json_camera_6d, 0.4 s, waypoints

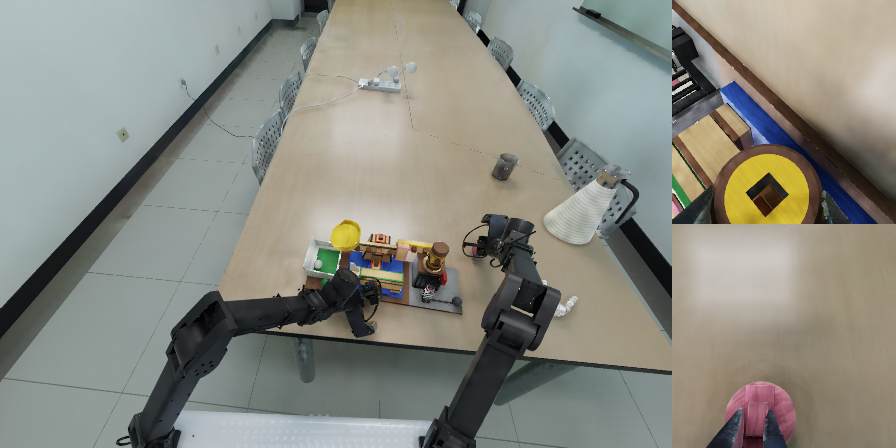R 483 69 964, 11 -4 99, 99 13 -10, 10. L 102 204 852, 66 8 74, -71 39 59, 51. Camera 820, 2 -67 -74
{"right": {"position": [0.483, 0.069, 0.964], "rotation": [0.130, -0.990, -0.054, 0.986, 0.135, -0.100], "gripper": 0.010}, "left": {"position": [0.102, 0.204, 0.852], "rotation": [0.239, 0.918, -0.316, -0.708, 0.387, 0.591], "gripper": 0.051}}

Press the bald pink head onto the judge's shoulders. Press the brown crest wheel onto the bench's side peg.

{"right": {"position": [0.483, 0.069, 0.964], "rotation": [0.130, -0.990, -0.054, 0.986, 0.135, -0.101], "gripper": 0.000}, "left": {"position": [0.103, 0.197, 0.849], "rotation": [0.256, 0.917, -0.305, -0.704, 0.394, 0.591], "gripper": 0.011}}
